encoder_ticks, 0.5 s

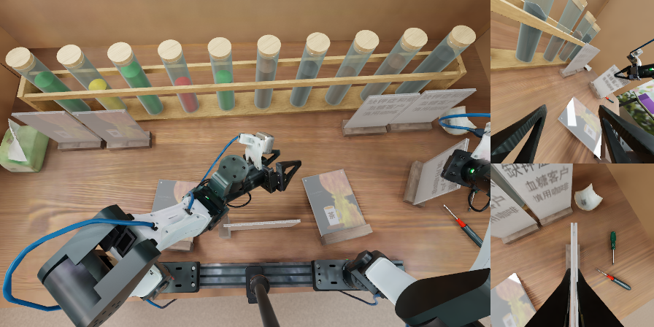R joints -45 76 58 -43 -8 -20, 243 -469 182, 44 -26 -86, -42 -91 6, 6. L joints -45 93 29 47 15 -34, 274 -76 158, 49 -83 -27, -59 -54 60, 72. Camera 62 27 786, 31 -1 -95, -2 -100 0
1536,2914,2711,1564,1958,1820,6,1534,3103,2383,2580,2217,1663,72

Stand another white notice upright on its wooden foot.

1529,2924,2678,1587,1923,1808,0,1594,3126,2417,2577,2366,1547,72
